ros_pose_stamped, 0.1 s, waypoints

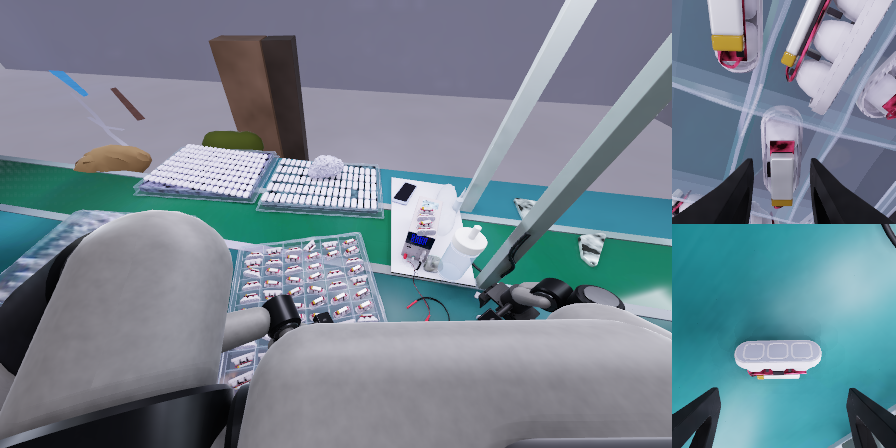R 306 -391 66, 2 -2 -100, 87 50 1, 71. L 238 167 29, 0 0 -100, -89 -45 0, 32. Base. Camera 60 62 705, 69 -1 -72, -2 -100 0
right_pose: {position: {x: 0.3060, y: -0.3910, z: 0.0663}, orientation: {x: 0.502, y: 0.865, z: -0.003, w: 0.012}}
right_gripper: {position: 0.0712}
left_pose: {position: {x: 0.2383, y: 0.1667, z: 0.0294}, orientation: {x: -0.851, y: 0.525, z: 0.000, w: 0.001}}
left_gripper: {position: 0.0316}
base: {forward: 0.0000, left: 0.0000, turn_left: 0.000}

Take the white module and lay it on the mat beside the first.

right_pose: {position: {x: 0.3063, y: -0.3911, z: 0.0664}, orientation: {x: 0.502, y: 0.864, z: -0.003, w: 0.015}}
right_gripper: {position: 0.0718}
left_pose: {position: {x: 0.2363, y: 0.1652, z: 0.0293}, orientation: {x: -0.853, y: 0.522, z: -0.002, w: -0.004}}
left_gripper: {position: 0.0013}
